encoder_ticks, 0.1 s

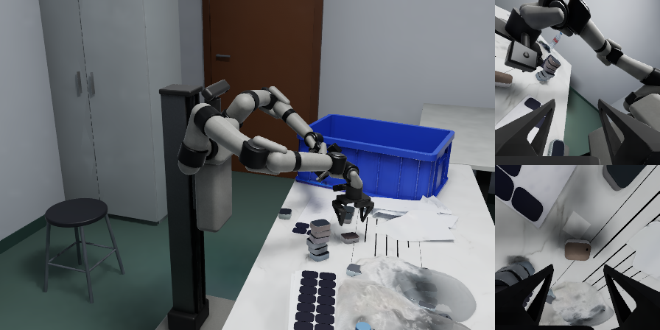R joints -72 25 -68 -78 -12 3 -79, 561 -45 78, 0 0 -100, 77 64 0, 82. L joints -52 81 -67 -118 92 13 -62, 391 80 195, 1 -100 0, -70 -1 71, 71. Torso joints 480. Base. Camera 748 -1683 871, -31 89 -34, 94 33 0
1232,2327,1279,1165,1907,2084,1146,82,1458,2970,1291,700,3099,2201,1342,71,480,0,0,2048

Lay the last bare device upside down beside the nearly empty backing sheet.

1231,2324,1276,1167,1905,2083,1146,83,1458,2970,1291,700,3099,2201,1342,72,480,0,0,2048
